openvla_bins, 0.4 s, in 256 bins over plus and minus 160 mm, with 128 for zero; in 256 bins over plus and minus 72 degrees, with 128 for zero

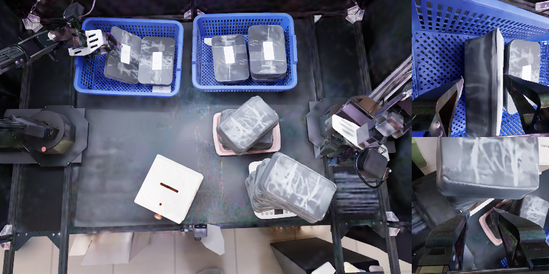R 288 55 683, -45 54 71, -85 -50 -17, 30. L -313 -293 942, 48 -20 85, 86 -9 -50, 59. Camera 952, 1 -20 -98

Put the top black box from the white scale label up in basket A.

128 128 128 128 128 128 128 110 126 118 128 120 129 254
